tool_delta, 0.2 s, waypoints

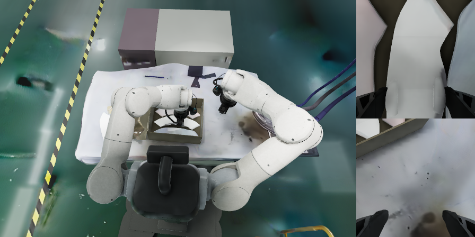R 242 949 553, 3 99 14, 51 -13 85, 59. L 15 1114 567, 1 100 0, -10 0 -100, 54. Camera 1150, 0 89 46, 100 0 0

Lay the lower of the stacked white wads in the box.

R500500500500500500499 L500500507500500500484
